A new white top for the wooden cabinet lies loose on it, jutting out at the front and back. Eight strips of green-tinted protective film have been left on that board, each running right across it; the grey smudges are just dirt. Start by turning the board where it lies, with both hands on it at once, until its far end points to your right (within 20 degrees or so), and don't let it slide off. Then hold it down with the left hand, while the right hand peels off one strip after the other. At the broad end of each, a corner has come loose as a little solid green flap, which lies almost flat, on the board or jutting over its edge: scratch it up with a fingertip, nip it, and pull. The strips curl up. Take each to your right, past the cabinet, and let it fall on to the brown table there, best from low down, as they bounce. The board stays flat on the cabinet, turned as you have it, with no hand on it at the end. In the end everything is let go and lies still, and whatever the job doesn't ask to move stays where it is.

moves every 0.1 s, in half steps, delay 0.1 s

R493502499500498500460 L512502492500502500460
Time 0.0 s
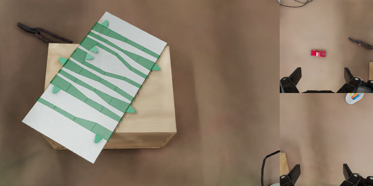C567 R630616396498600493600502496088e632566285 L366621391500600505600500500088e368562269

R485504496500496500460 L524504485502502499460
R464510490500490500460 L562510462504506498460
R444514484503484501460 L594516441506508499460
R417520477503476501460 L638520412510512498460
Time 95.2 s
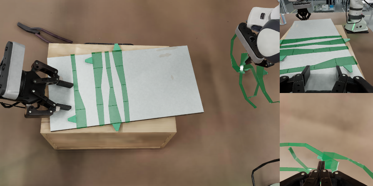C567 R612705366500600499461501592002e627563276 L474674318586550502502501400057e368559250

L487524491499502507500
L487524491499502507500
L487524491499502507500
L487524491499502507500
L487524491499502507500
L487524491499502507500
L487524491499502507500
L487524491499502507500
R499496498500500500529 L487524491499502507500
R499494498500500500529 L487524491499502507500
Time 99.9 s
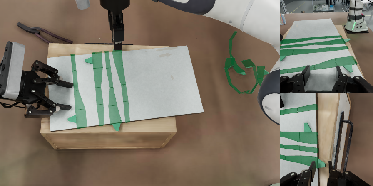C567 R501674358506592461486539591032e583601304 L474674318586550502502501400057e368559250

R497500504 L487524491499502507500
L487524491499502507500
L487524491499502507500
L487524491499502507500
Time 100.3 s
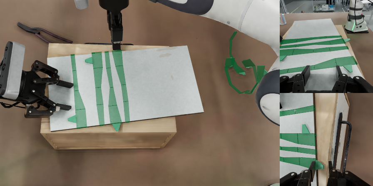C567 R501674358505592462486539591032e583602304 L474674318586550502502501400057e368559250

L487524491499502507500
L487524491499502507500
L487524491499502507500
L487524491499502507500
L487524491499502507500
L487524491499502507500
R506500493 L487524491499502507500
R507498488 L487524491499502507500
R508498485 L487524491499502507500
R510500484 L487524491499502507500
R510498484 L487524491499502507500
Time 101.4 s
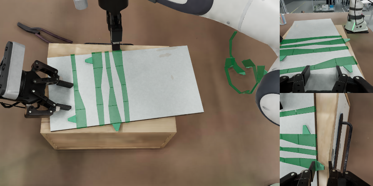C567 R500675357505592461486539591032e583602304 L474674318586550502502501400057e368559250

R510496484 L487524491499502507500
R511494486 L487524491499502507500
R510492489 L487524491499502507500
R511494490 L487524491499502507500
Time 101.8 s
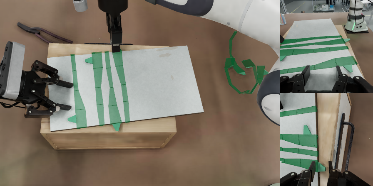C567 R500675356505592461486540591032e583601303 L474674318586550502502501400057e368559250

R509494491 L487524491499502507500
R510494493 L487524491499502507500
R511496490 L487524491499502507500
R512500492 L487524491499502507500
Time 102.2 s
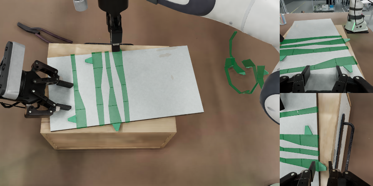C567 R500673356505592462486538591032e584599303 L474674318586550502502501400057e368559250

R510506493 L487524491499502507500
R507508497 L487524491499502507500
R504508500 L487524491499502507500
R503504501 L487524491499502507500
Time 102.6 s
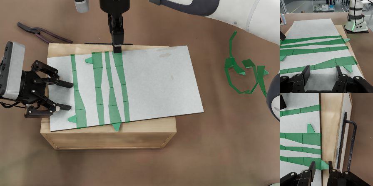C567 R502674355505592462486539591032e585597302 L474674318586550502502501400057e368559250

L487524491499502507500
L487524491499502507500
L487524491499502507500
L487524491499502507500
L487524491499502507500
L487524491499502507500
L487524491499502507500
L487524491499502507500
L487524491499502507500
L487524491499502507500
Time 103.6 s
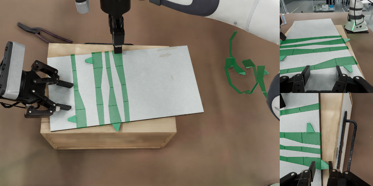C567 R502674355505592462486539591032e585597302 L474674318586550502502501400057e368559250

L487524491499502507500
L487524491499502507500
L487524491499502507500
L487524491499502507500
R501502497 L487524491499502507500
R502500495 L487524491499502507500
R502496495 L487524491499502507500
R501494493 L487524491499502507500
R500490491 L487524491499502507500
R500488491 L487524491499502507500
R501486488 L487524491499502507500
R502486486 L487524491499502507500
R502486486 L487524491499502507500
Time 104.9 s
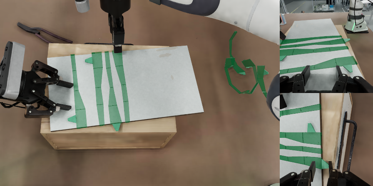C567 R502673355505592462486539591032e585597302 L474674318586550502502501400057e368559250

R502486486 L487524491499502507500
R503488488 L487524491499502507500
R503490488 L487524491499502507500
R503492488 L487524491499502507500
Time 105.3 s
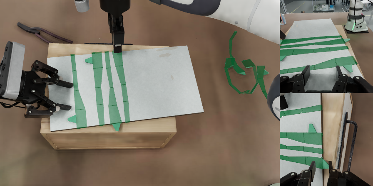C567 R501672355505592462486539591032e585597302 L474674318586550502502501400057e368559250

R503492488 L487524491499502507500
R503492488 L487524491499502507500
R504494489 L487524491499502507500
R505498491 L487524491499502507500
R505502496 L487524491499502507500
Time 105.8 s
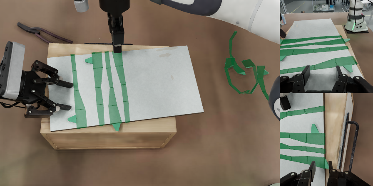C567 R501671353506592462486539591032e585596301 L474674318586550502502501400057e368559250

R504504498 L487524491499502507500
L487524491499502507500
L487524491499502507500
R497500504 L487524491499502507500
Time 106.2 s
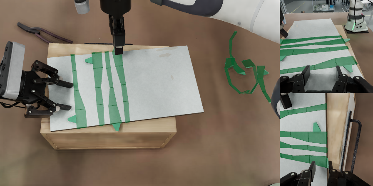C567 R502671353507592461486539591032e585595301 L474674318586550502502501400057e368559250

R496500506 L487524491499502507500
R496500506 L487524491499502507500
R496500506 L487524491499502507500
R495500504 L487524491499502507500
R497500504 L487524491499502507500
R496500502 L487524491499502507500
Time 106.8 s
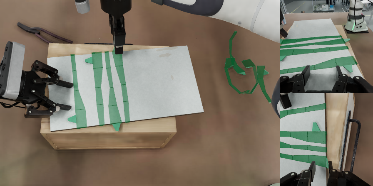C567 R502671353506592462486539591032e585595301 L474674318586550502502501400057e368559250

L487524491499502507500
L487524491499502507500
R496506506 L487524491499502507500
R496512511 L487524491499502507500
R496512511 L487524491499502507500
R494512511 L487524491499502507500
R493510510 L487524491499502507500
